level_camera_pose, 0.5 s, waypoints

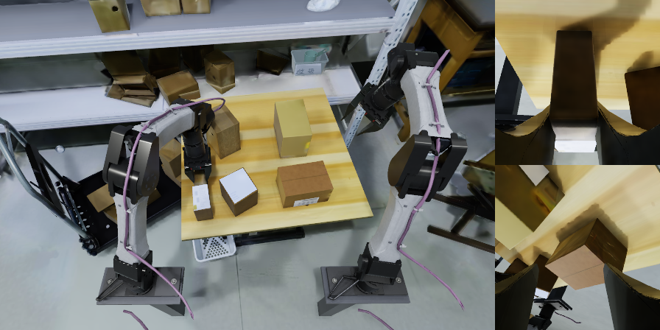R 312 650 575, -26 93 25, 72 36 -59, 62. L -152 793 460, 3 98 -20, 99 0 15, 32. Camera 849, 0 84 55, 100 0 0
R578662394474593525572536441062 L462698365503598480599500515032

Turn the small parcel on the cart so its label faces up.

R578662394474593525572536441061 L462697365506598480599497516074
